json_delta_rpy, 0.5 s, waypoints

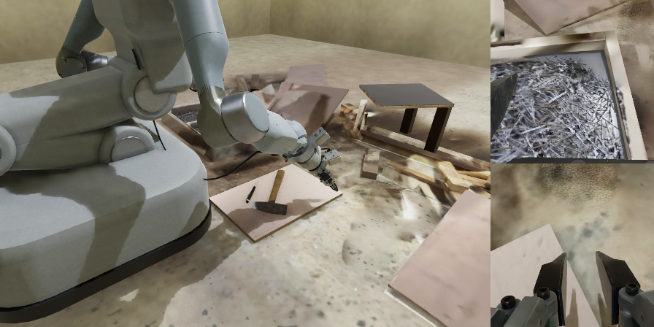R 439 -363 72, 61 -21 -77, -41 -91 -7, 23. L 415 226 226, 79 -9 -61, -14 -99 -3, 101. Camera -360 -881 685, 53 69 -50, 79 -61 0

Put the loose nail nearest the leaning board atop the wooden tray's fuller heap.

{"right": {"position": {"x": 39.4, "y": -151.3, "z": -21.1}, "rotation": {"roll": -2.8, "pitch": -1.2, "yaw": -31.9}, "grip": 0.23}}
